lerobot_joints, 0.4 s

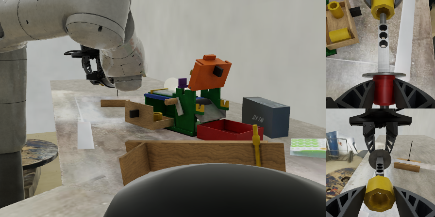R joints 8 -36 -32 -121 76 -13 22, 299 78 161, -3 98 -20, 100 3 -1, 36. L joints -89 -45 101 -121 -72 -1 -55, 296 212 163, 1 -51 -86, -100 -3 0, 26. Camera 49 -1060 294, 37 91 -19, 93 -37 0
{"right_j1.pos": 7.9, "right_j2.pos": -35.9, "right_j3.pos": -31.8, "right_j4.pos": -120.8, "right_j5.pos": 75.6, "right_j6.pos": -12.8, "right_j7.pos": 21.8, "right_grip.pos": 40, "left_j1.pos": -89.0, "left_j2.pos": -44.5, "left_j3.pos": 100.8, "left_j4.pos": -121.2, "left_j5.pos": -72.4, "left_j6.pos": -1.2, "left_j7.pos": -54.8, "left_grip.pos": 29}

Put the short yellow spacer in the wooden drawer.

{"right_j1.pos": 8.1, "right_j2.pos": -34.7, "right_j3.pos": -32.1, "right_j4.pos": -120.9, "right_j5.pos": 75.3, "right_j6.pos": -12.9, "right_j7.pos": 22.8, "right_grip.pos": 23, "left_j1.pos": -89.0, "left_j2.pos": -44.5, "left_j3.pos": 100.8, "left_j4.pos": -121.2, "left_j5.pos": -72.4, "left_j6.pos": -1.2, "left_j7.pos": -54.8, "left_grip.pos": 14}
